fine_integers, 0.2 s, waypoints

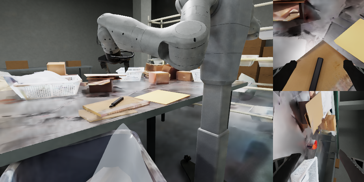R 498 -223 332, 67 66 -34, 24 24 94, 71. L 328 370 194, 56 -44 -70, -59 -81 3, 82. Camera -381 778 266, 78 -59 -21, -61 -80 -2
49771,-22284,33247,8726,20888,14639,7119,32776,36964,19405,25443,-8172,10573,8220

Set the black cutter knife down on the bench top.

49767,-22265,33250,8735,20866,14653,7189,34228,35873,13713,25661,-9907,8771,8220
